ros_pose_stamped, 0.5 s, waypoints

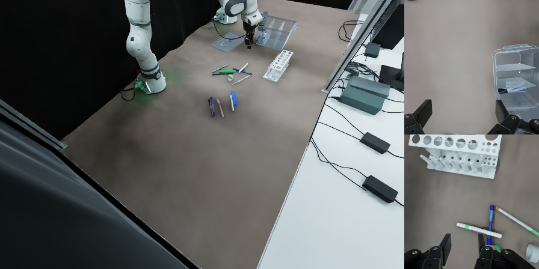R 458 -58 195, 11 19 -97, 18 -97 -17, 41. L 550 524 478, -1 7 -100, -7 -99 -7, 88. Camera 854 -1146 862, -34 44 -83, 83 55 -6
right_pose: {position: {x: 0.4576, y: -0.0583, z: 0.1953}, orientation: {x: -0.990, y: -0.085, z: -0.064, w: 0.093}}
right_gripper: {position: 0.0408}
left_pose: {position: {x: 0.5497, y: 0.5240, z: 0.4780}, orientation: {x: -0.999, y: 0.037, z: 0.007, w: 0.035}}
left_gripper: {position: 0.0882}

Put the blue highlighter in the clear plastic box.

right_pose: {position: {x: 0.4782, y: -0.2269, z: 0.1835}, orientation: {x: -0.944, y: 0.328, z: -0.001, w: 0.030}}
right_gripper: {position: 0.0412}
